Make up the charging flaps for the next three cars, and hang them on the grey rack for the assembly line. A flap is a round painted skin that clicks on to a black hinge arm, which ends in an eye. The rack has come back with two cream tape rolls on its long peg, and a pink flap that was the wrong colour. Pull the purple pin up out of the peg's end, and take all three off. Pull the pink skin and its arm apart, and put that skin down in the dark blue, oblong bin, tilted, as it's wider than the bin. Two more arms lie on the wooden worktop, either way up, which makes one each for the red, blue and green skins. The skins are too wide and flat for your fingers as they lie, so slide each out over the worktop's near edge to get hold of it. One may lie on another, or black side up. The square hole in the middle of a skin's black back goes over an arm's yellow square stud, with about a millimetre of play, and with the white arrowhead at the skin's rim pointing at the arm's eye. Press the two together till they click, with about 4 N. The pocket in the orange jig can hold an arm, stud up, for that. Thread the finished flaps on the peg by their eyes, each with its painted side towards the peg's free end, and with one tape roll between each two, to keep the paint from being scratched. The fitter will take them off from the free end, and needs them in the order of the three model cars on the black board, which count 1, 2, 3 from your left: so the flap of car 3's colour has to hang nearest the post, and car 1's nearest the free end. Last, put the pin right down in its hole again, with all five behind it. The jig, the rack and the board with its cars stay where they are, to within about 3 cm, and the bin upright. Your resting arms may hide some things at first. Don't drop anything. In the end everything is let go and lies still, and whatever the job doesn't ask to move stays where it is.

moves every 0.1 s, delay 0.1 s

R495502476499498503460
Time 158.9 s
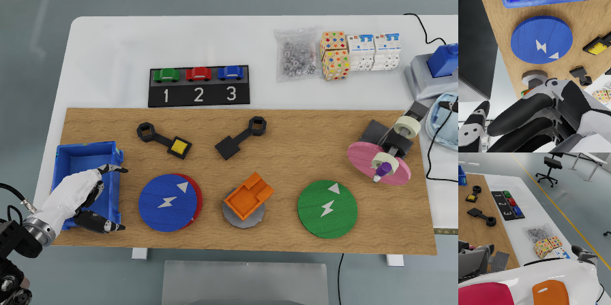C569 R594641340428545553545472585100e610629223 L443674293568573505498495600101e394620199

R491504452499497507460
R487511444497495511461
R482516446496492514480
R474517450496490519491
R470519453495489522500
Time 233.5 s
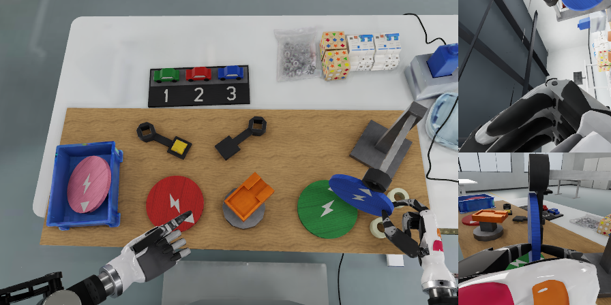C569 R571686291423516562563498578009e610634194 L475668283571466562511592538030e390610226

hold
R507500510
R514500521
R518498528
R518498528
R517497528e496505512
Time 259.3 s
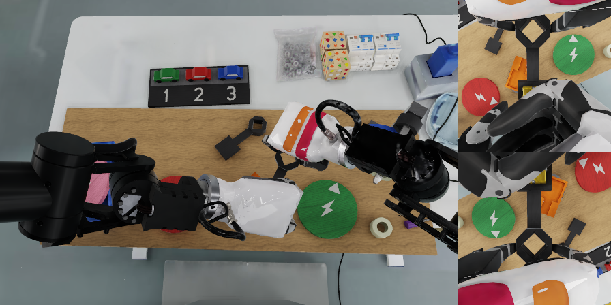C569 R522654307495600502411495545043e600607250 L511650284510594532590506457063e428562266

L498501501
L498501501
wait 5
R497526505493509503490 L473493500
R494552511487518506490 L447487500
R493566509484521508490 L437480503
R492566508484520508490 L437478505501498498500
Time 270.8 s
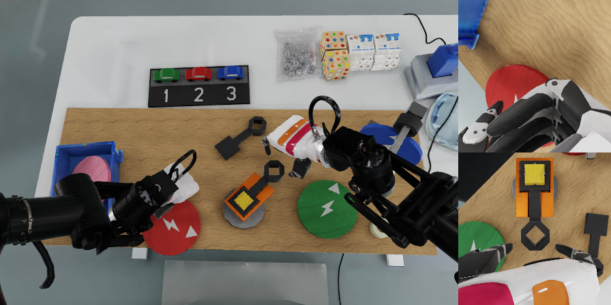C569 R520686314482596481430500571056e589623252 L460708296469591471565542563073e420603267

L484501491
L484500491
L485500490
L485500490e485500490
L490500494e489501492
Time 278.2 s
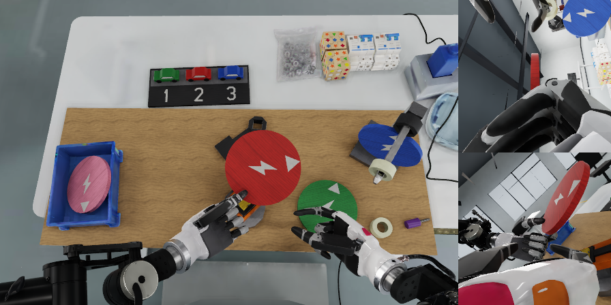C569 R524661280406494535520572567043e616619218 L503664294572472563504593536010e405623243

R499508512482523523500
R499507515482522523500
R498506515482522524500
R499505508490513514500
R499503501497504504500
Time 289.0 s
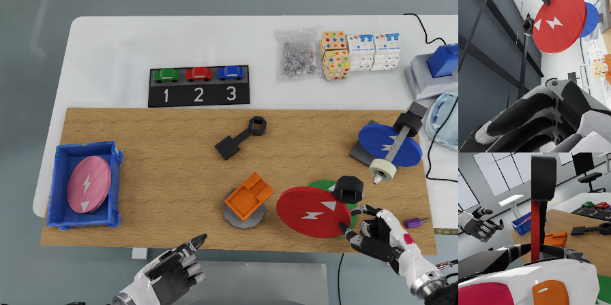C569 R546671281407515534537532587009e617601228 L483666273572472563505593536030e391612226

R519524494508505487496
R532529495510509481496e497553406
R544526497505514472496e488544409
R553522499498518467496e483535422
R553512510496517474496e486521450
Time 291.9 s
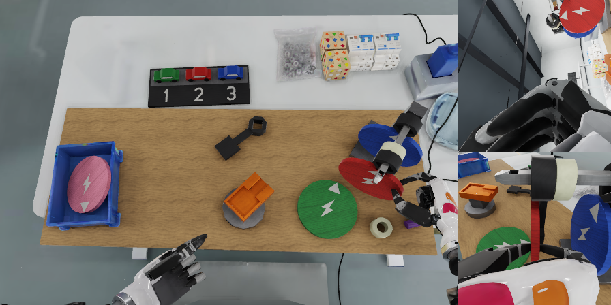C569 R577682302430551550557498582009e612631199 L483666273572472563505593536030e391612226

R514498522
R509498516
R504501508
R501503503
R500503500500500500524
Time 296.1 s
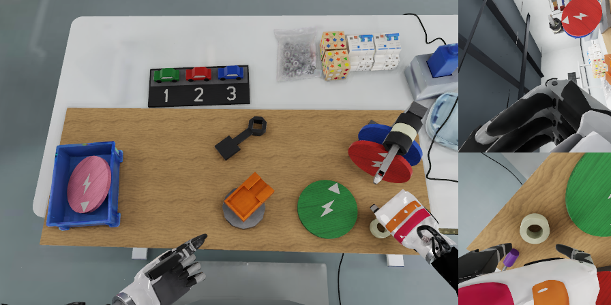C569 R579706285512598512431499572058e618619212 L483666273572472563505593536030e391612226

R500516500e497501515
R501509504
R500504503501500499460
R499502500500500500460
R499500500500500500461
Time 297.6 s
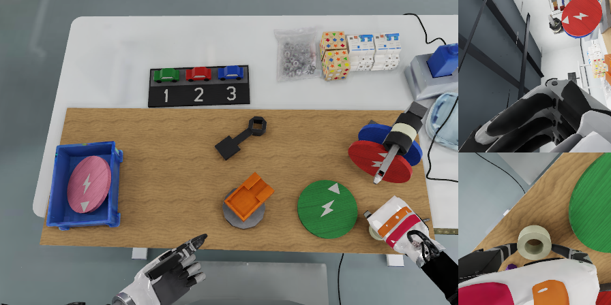C569 R577708284511599511431500573043e617620214 L483666273572472563505593536030e391612226

R479483486488511520490e505485499
R472489481485512525490e503491499
R470491481485513527490
R470491482484514527490
R470491481483514527490
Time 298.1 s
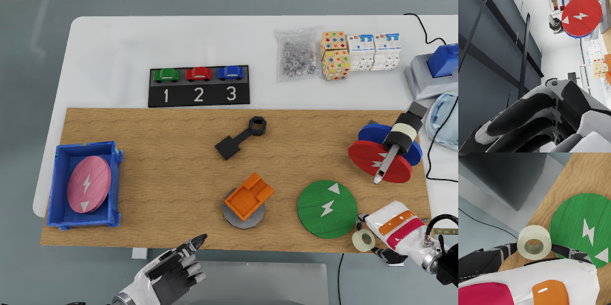C569 R564700276470595489450494586043e620615213 L483666273572472563505593536030e391612226

R470488484484514528490
R471486486484514528490
R474482490484514528490
R476480492484513528490
R478477495484514528490
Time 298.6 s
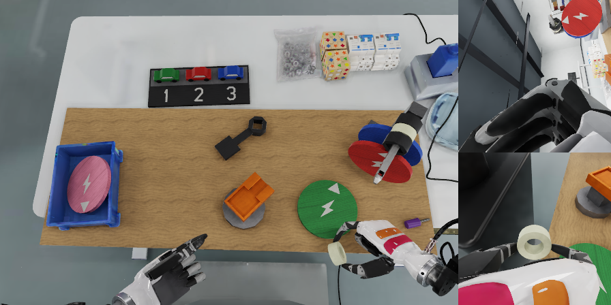C569 R548692269423561479475502597042e619618209 L483666273572472563505593536031e391612226

R478474498484514528490
R480471501484514528490
R481468503484514528490
R485469505484514528490
R488469506485515528490
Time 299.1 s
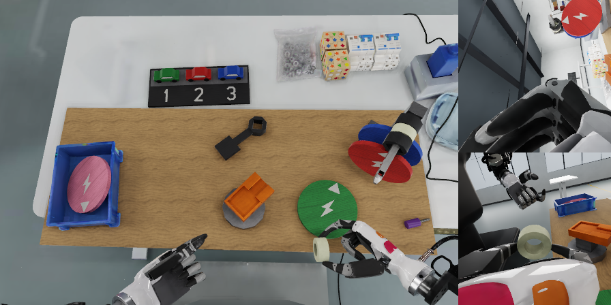C569 R538677270401509492495524597042e618622204 L483666273572472563505593536031e391612226

R493472508485515528490
R496474508484515529490
R501476511484515528490
R504477512484515528490
R510480514484515528490
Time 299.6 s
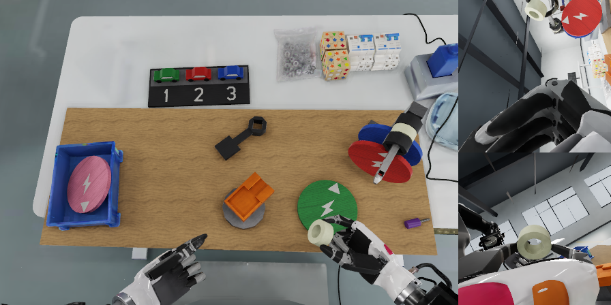C569 R536663275412460524501551586042e615627198 L483666273572472563505593536031e391612226

R512482514484516528490
R514485514484516527490e490511483
R514487513484516527490
R515493512483516528490
R513496510483515528490
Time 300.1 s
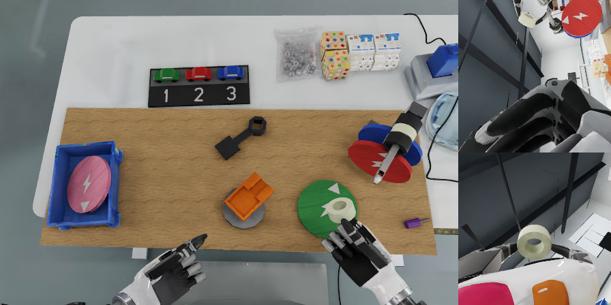C569 R543654283452437561491572569042e610632192 L483666273572472563505593536031e391612226

R512501508484515527490
R512503506484515527490
R512509503483515527490
R511512502483515527490
R510515501482515527490
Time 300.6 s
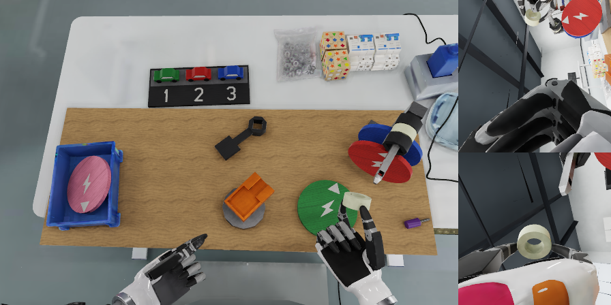C569 R550658286508451587465580548042e602638185 L483666273572472563505593536031e391612226

R509515500483515528490
R510515502484514526490
R511515504485513523490
R515508513491509514490e488509501
R517503520496504507490e495507508
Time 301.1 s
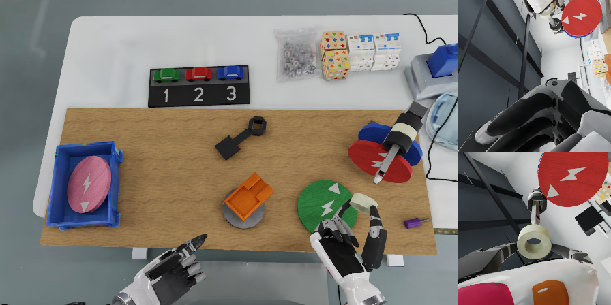C569 R555664288541484590443572539042e595643181 L483666273572472563505593536031e391612226

R511500514499502502490
R504500505
hold
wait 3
R500499503499500500490
R500498506498500501490
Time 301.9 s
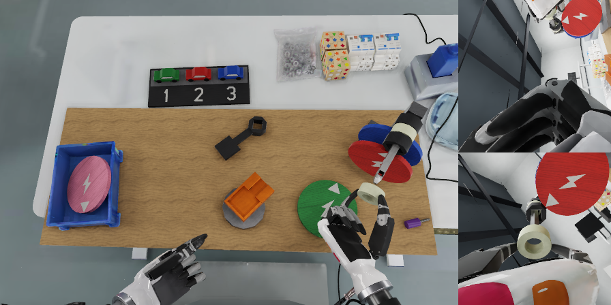C569 R558665292544488589441571538042e594645183 L483666273572472563505593536031e391612226

R504497510
R507498512
R509499512
R509499512
R506499507
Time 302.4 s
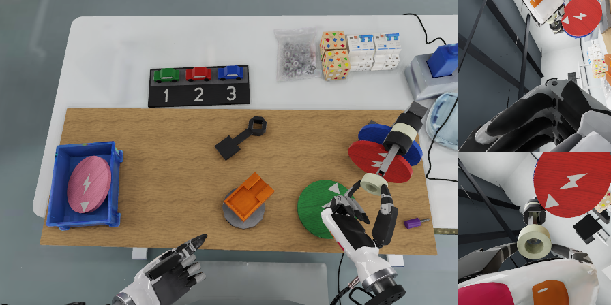C569 R560665297544490589440571537042e594646187 L483666273572472563505593536031e391612226

R502499503
hold
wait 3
R506500507
R510500514
R510499515
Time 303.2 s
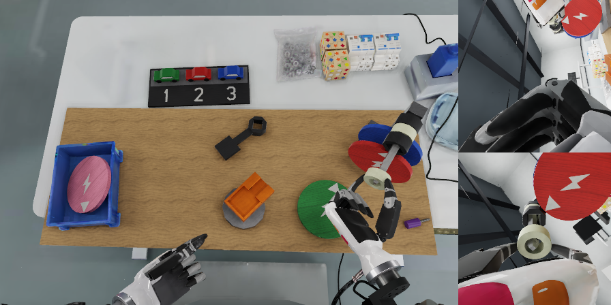C569 R562665300544490589440571537042e595646189 L483666273572472563505593536031e391612226

R507499511
R504500506
R501501502
R500501500500500500524
R500501500500500500524
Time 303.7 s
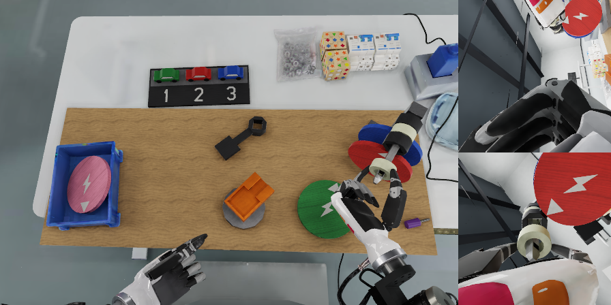C569 R565665304544490589440571538042e596646192 L483666273572472563505593536031e391612226

R500501500500500500519
R500500500500500500506
hold
hold
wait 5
R496501492 L498501504507509507519
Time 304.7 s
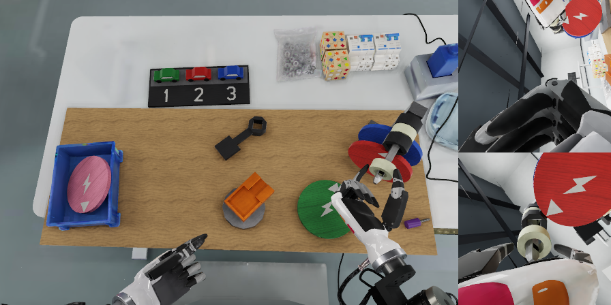C569 R565665304544490589440571537053e596646192 L483666273572472563505593536031e391612226

R492502484 L496501508515519514519
R490505480 L492504515518521519527
R491505480 L493505518518520519520
R495503487 L495513523518518521513
R499502495 L496521527517515523506
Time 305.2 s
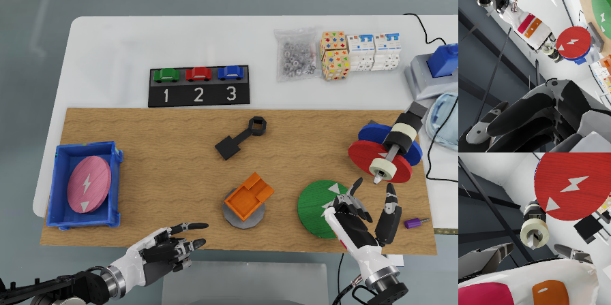C569 R561666297544489589440571538053e595645187 L482669276594483530497581558061e391606232

L499527532517513524500
L501530536517512524500
L500531542516509525500
L500530546516507526500
L502528550516504526500e529518528
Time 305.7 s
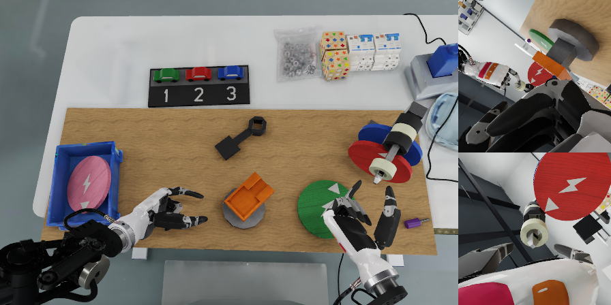C569 R561666296544490589440571537053e595645186 L479687295596527509477552582063e401610246

L504526553516502525500e534521527
L508529550514499524500
L513528551514498523500
L520524553515498522500
L522524553515497522500e565541505
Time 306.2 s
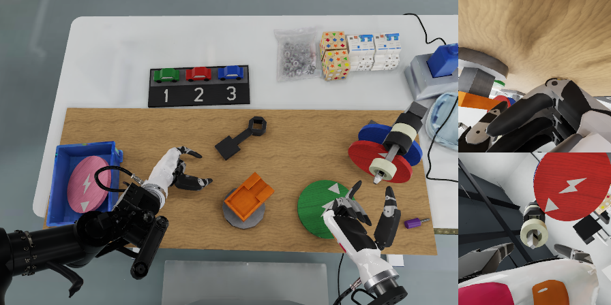C569 R561666296544490589440571537053e595645186 L479700320577560522461517591063e417619258

L516519525507497512500
L511512499
L503503498
hold
hold
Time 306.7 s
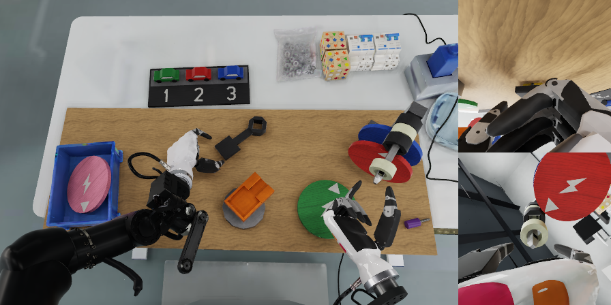C569 R561666296544490589440571537053e595645186 L484705330566568530457502590063e433628259

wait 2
L508509503
L516517507
L518516505
L515511502
L508505501500500499460
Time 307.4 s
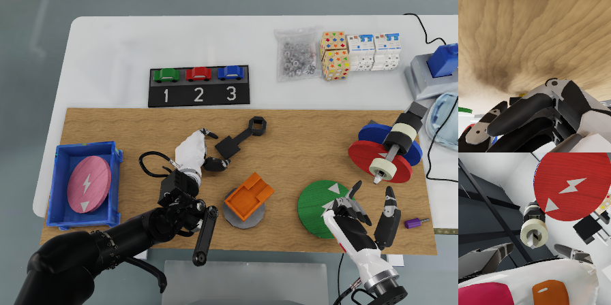C569 R561666296544490589440571537053e595645186 L488711333566569530457501590063e440632258

L504502500500500499460e502505495
L501501499500500500460e499504496
L499502497499500501460
L500500499500500500460
L500500500500500500460
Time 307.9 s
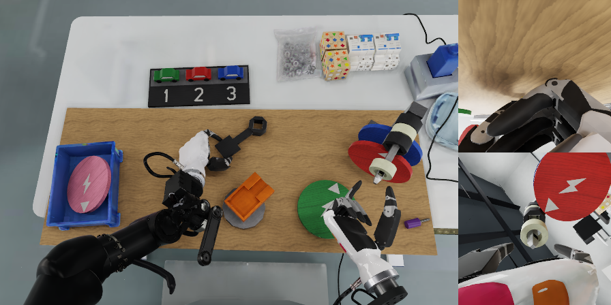C569 R561666296544490589440571537053e595645186 L490712333567568530457502590046e442633257

hold
hold
hold
hold
R496484506509497488514 L500485498499500498490
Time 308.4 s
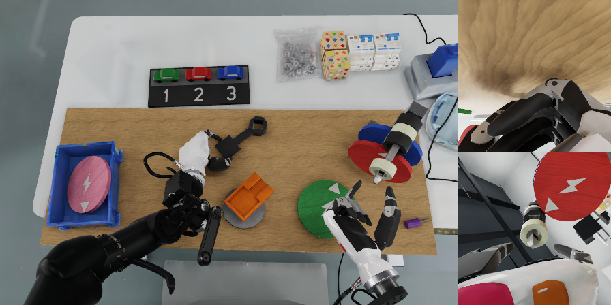C569 R561666296544490589440571537053e595645187 L490712333567568530457502590047e441633257

R492467512517493476514 L501471497498500497490
R487463513519492472508 L502462488493497487490
R486463511520492471500 L503461478488494478490
R483468508520492472500 L501464470484494474490
R482471507520493471500 L500467465482494472490e457499475
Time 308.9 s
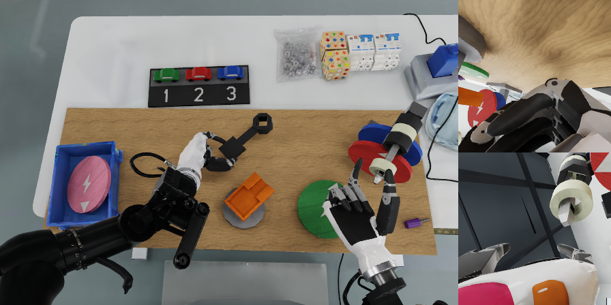C569 R556649301520448583469577556063e598644193 L493697325580554525456526586047e427628257

R481476505518494471500 L500469463481493472490e462503470
R481479503518495471500 L501473459480493472490
R481485502518495470500 L503473462481493471490
R481488502518495469500 L504474464481493471490
R481492501518496469500 L504479466481493472490e481501472
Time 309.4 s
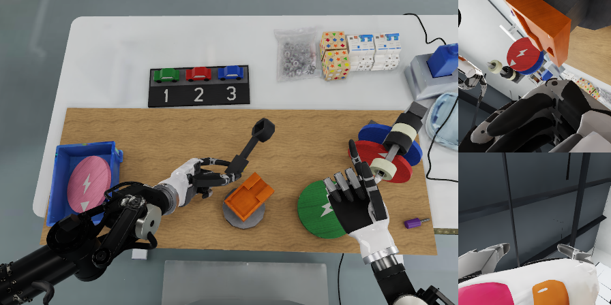C569 R546638302476424560502561579063e602642202 L496679308596513525474573563047e410629243

R481494500518496470500e503497513 L505480469481493471490e484501474
R481497500518496470500e502497512 L504481476482493472490
R482499500519497470500 L505484477481493471490
R482500499519497471500 L506489478480493471490
R482501499519496471500 L507491479480493471490
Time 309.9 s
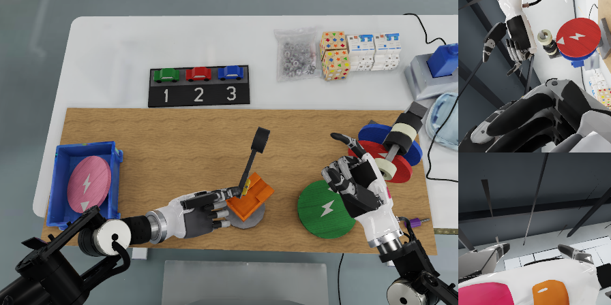C569 R536635301431435531521524595063e605640209 L500667295588473539514594532047e405632229

R482502499521496471500 L508493482480493470490e506511480
R483502499521496472500e502495514 L509494485480493470490e508511484
R483503498522496472500e501495513 L507493489481492471490
R484503499522496473500 L509493487481493471490
R483504499523495473500 L510493486481493470490
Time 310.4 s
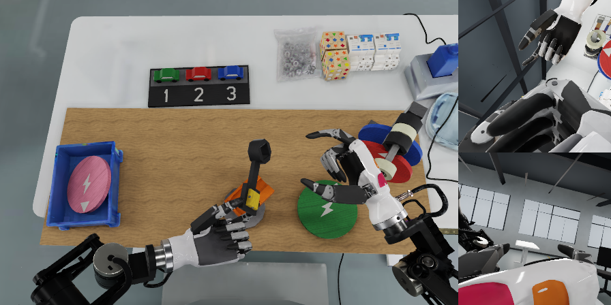C569 R526637300404472506513476596063e607636217 L503662287560450563561579505047e409638219

R484505500523495473500 L510492487481492470490e518513484
R485506501523494474500 L506496492488495482490e507505496
R486507501524494474500 L501500499497499496490
R488509502524494474500e499490516 L499500502
R489511503523494474500e499489516
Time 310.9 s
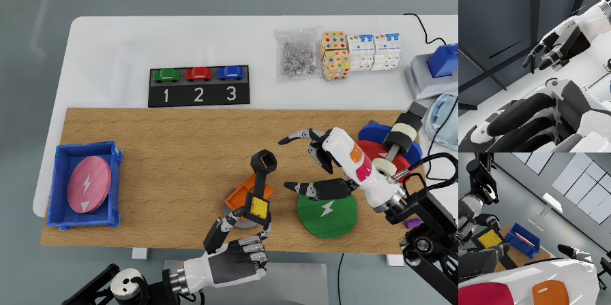C569 R518641299403522494482439577063e608629227 L506659283538449577582556496047e414642214

R492512506523494475500 Le494496510
R494514506524494474500 Le493495513
R498516509523494473500 L498498503
R500516511522494473500
R504517515522494473500
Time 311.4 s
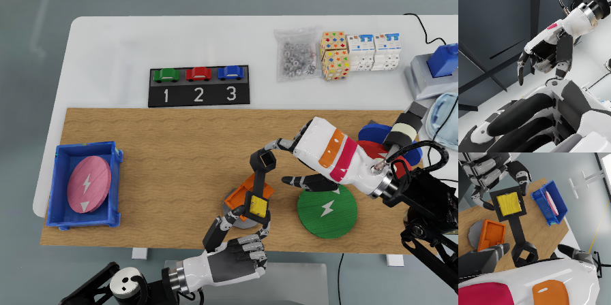C569 R515650301425566503441432544063e607623235 L506659283538449577582557497047e413641216

R506517516522494473500 Le495495511
R505510511513497484500 Le495495511
R501500504503499496500 L498498503
hold
hold
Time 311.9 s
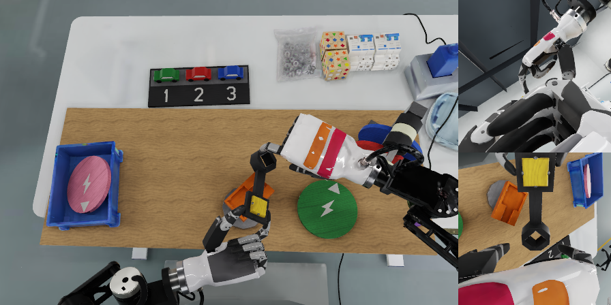C569 R517655306447583516421444525064e606617240 L506659283538449577582557497047e412640218

hold
hold
hold
hold
hold
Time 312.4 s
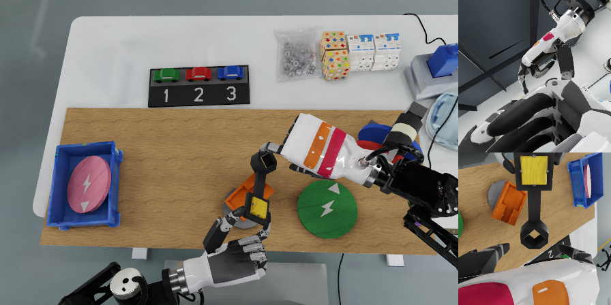C569 R517655306447583516421445525064e606618240 L506659283539449577582557496047e411640219

R495508501
R491516502501501501500
R488518501
R489517500
R491512501500500501496
R493509500
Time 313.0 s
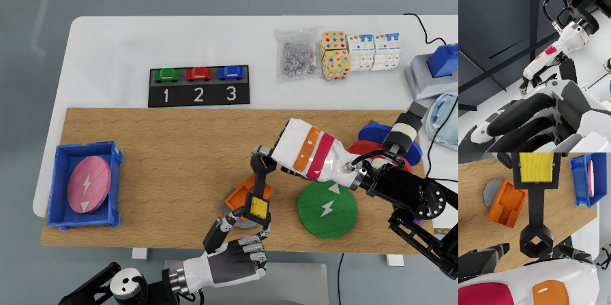C569 R513662307446583517421444525064e603621242 L506659283539449577582557496047e411640219

R496504500500500501460
R498501499500500501460
R500501499500500500461
R500501500500500500461
R500501500500500500461
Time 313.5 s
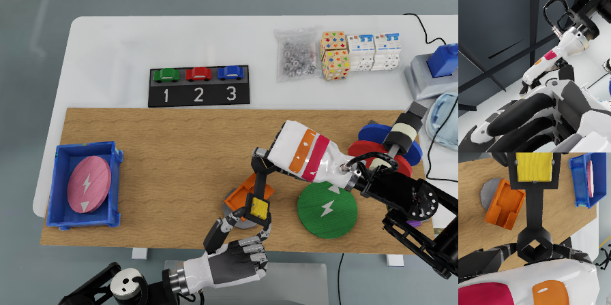C569 R512663307446582517422443525044e602623242 L506659282539450577582557496047e411640219

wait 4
L500500501500500500530
L500500501500500500530
L500499501500500500524
L501501498500500500506
L501501498
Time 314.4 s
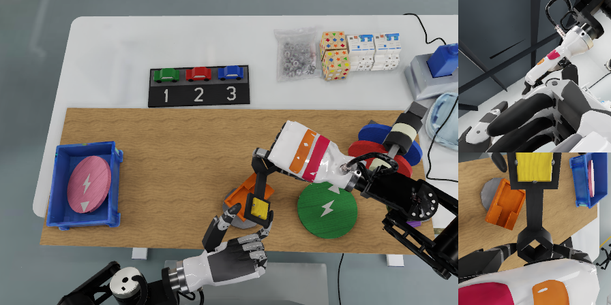C569 R512664307446582517422443526043e602623242 L506659283538449577582557497063e411640219

L501501499
hold
L494511484
L486520470
L488517478
L495507493
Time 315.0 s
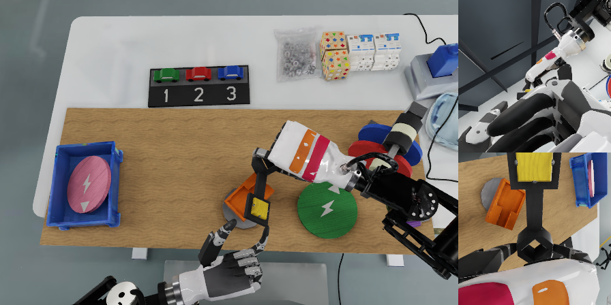C569 R512664307446582517422443526043e602623242 L504663276538449577583556497063e410640215

L499500500
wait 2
R503511503499510488490 L487500485
R507523507497520477490 L474500470
R508524506498521474490 L468503462
R507524507498521474490 L467503462e476475487
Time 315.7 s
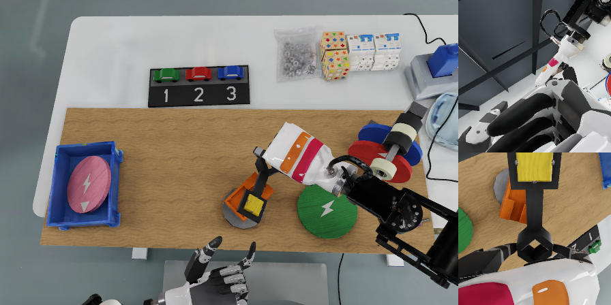C569 R515671309470593522418463543043e600622244 L496663268537448577583556497063e406636210

R504524506497521475490 L480503477e483483500
R501525506497520476490 L492501496
R498529504498513484490 L499499502
R495531501499507491490
R500524500499504495490 Le497497512
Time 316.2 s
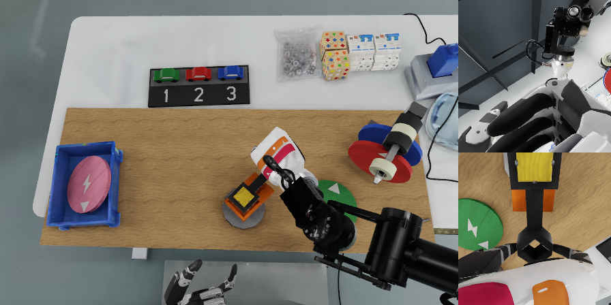C569 R518685313515597520429496570043e586627251 L490664261538449577582557497063e401631208

R498514499 Le496496515
R500506501 L498498505
R500503500
L501501497
L500501498
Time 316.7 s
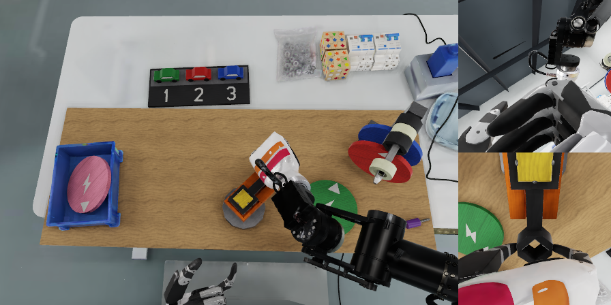C569 R518690313518596519430499571043e582630251 L490664261538449577582557496063e400630211

hold
hold
hold
hold
hold
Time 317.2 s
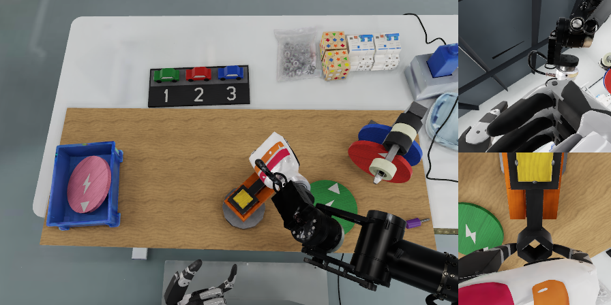C569 R518691313518596519430499571043e582630251 L490664261538449577582557497063e400630212

R501502500502500501490
R501505499503500503490
R503507498
R503506499
R502504501
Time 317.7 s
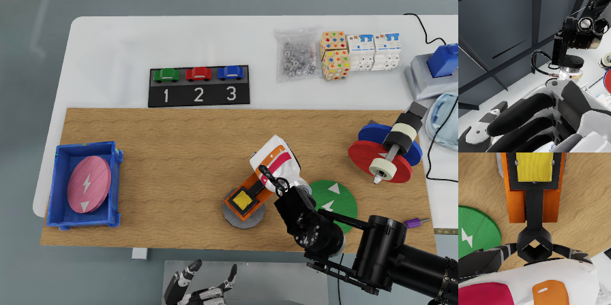C569 R518692312515596522430495571043e583631250 L490664261538449577582557497063e400630212

R501505500
R500503500500500499526
R500501499499500499526
R500500500500500500520
R500500500500500500506
